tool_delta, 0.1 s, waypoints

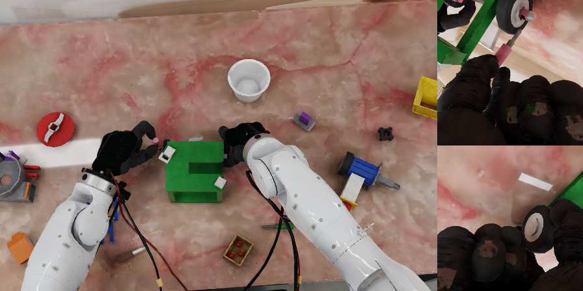R 30 1195 423, -50 85 -16, -2 -20 -98, 48, tips 1 -116 203, 0 -180 202, 8 -122 129, 21 -120 123, 32 -118 111. L -140 1116 424, 93 25 27, -26 -6 96, 8, tips 0 131 184, -4 156 186, -1 122 126, 9 123 120, 18 125 100. Camera 1214, 0 94 35, 100 0 0

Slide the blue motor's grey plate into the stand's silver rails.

R501500500499501499491t498500500i499499500 L502499505499499498492i500500500
